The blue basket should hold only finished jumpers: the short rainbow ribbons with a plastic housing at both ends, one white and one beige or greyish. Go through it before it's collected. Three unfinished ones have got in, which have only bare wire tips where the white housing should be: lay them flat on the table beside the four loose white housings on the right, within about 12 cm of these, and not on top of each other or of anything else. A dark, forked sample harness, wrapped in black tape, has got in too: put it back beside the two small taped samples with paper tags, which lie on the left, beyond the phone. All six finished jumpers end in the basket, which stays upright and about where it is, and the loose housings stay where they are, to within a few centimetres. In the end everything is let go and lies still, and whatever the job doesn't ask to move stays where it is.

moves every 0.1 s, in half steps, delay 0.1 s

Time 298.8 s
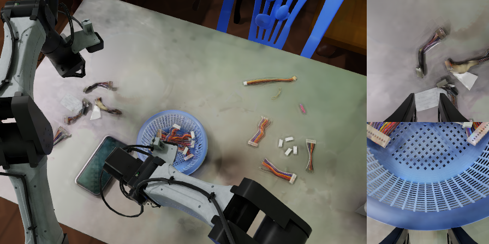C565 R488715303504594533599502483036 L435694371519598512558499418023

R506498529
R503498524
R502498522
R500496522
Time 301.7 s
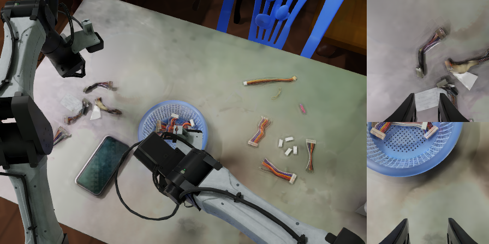C565 R503692300497594534600504498036 L435694371519598512558499418023

R536498476497488495500
R534500475495490495500
R532502477495490495500
R532504477495492495500
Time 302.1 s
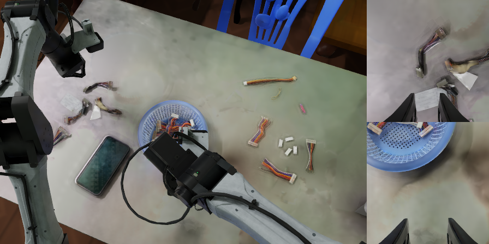C565 R506690298495594533600504503036 L435694371519598512558499418023

R532504475495492497500
R528506476495494497500
R522508479495494497500
R518510480495496495500
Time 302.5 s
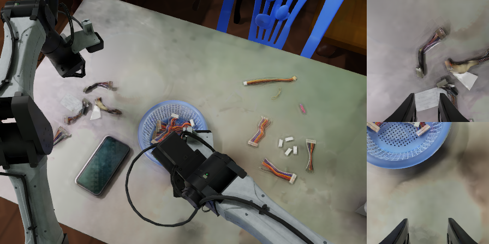C565 R509688298494594533600504507036 L435694371519598512558499418023

R516512480495498495500
R516512480
R516512480
R511508485
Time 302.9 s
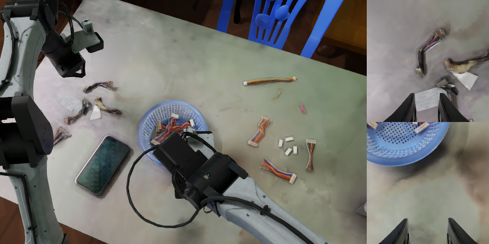C565 R510689297495595532600503508036 L435694371519598512558499418023

R507502493
R503502495
R501502496
hold
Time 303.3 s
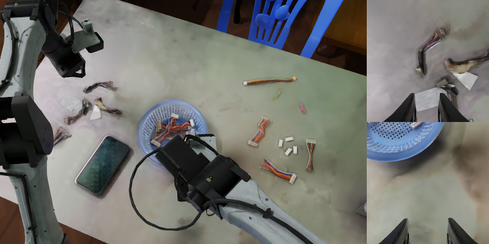C565 R511690296496595531600502508036 L435694371519598512558499418023

hold
hold
hold
hold
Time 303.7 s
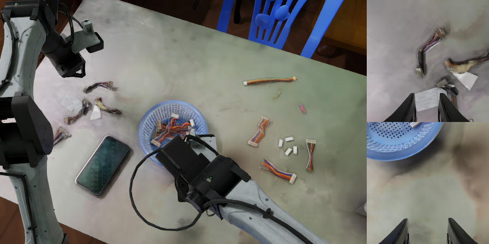C565 R511690295496595531600502508036 L435694371519598512558499418023

hold
hold
hold
hold
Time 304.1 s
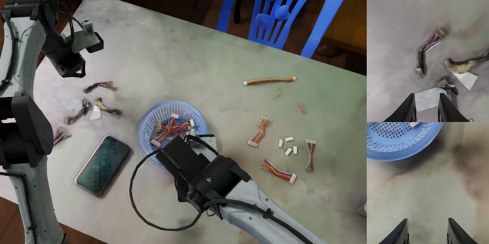C565 R511690295496595531600502508036 L435694371519598512558499418023

hold
hold
hold
hold
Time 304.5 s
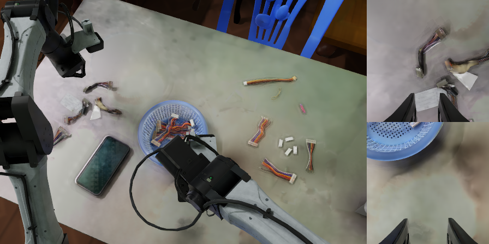C565 R511690295496595531600502508036 L435694371519598512558499418023

done
